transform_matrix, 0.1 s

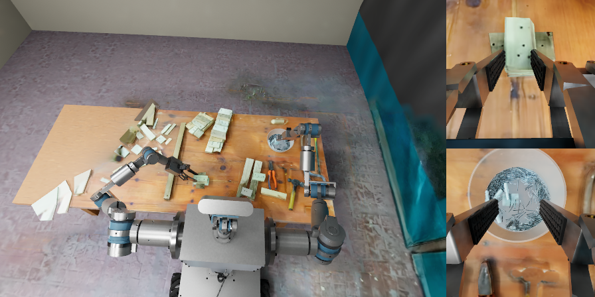R 693 -354 101, 41 1 -91, 4 -100 0, 56. L 416 195 47, -1 -62 -78, -100 2 0, 35. Camera -159 -1 1385, 51 2 -86, 6 -100 1
right matrix: 0.913 0.038 0.405 0.693 0.037 -0.999 0.011 -0.354 0.405 0.005 -0.914 0.101; gripper: 0.056
left matrix: -0.018 -1.000 -0.013 0.416 -0.783 0.022 -0.621 0.195 0.621 -0.001 -0.784 0.047; gripper: 0.035

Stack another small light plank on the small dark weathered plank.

right matrix: 0.916 0.049 0.398 0.690 0.046 -0.999 0.016 -0.355 0.399 0.004 -0.917 0.095; gripper: 0.057
left matrix: -0.024 -1.000 -0.018 0.416 -0.787 0.030 -0.616 0.194 0.617 -0.001 -0.787 0.045; gripper: 0.048
